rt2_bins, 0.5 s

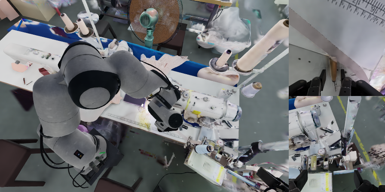R 349 -354 397, 48 2 -88, 2 -100 -1, 89. L 445 104 13, 30 28 -91, -68 74 1, 33. Camera 134 23 920, 34 26 -91, 61 -79 0

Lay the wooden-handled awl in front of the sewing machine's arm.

0 128 128 128 128 128 128 0 128 128 128 128 127 128 255
